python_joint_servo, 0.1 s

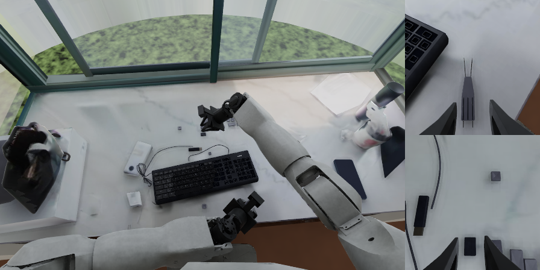R joints -34 -9 39 52 17 -3 68, 633 56 63, -7 67 -74, 99 11 1, 26. L joints 18 34 -83 -109 45 25 -33, 298 -112 56, 48 -55 -69, -74 -67 1, 33. Torso joints -206. Base. Head 0 61. Camera 162 58 826, 49 0 -87, 1 -100 0
right.servo_j([-0.592, -0.159, 0.686, 0.909, 0.305, -0.056, 1.182])
right.gripper.move(0.026)
left.servo_j([0.313, 0.597, -1.454, -1.902, 0.791, 0.432, -0.584])
left.gripper.move(0.033)
torso.move(-0.206)
base.move(0.000, 0.000, 0.000)
head.move(0.000, 1.056)

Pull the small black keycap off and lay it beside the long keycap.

right.servo_j([-0.578, -0.219, 0.661, 1.024, 0.287, -0.104, 1.238])
right.gripper.move(0.027)
left.servo_j([0.314, 0.676, -1.441, -2.011, 0.806, 0.450, -0.596])
left.gripper.move(0.034)
base.move(0.000, 0.000, -0.001)
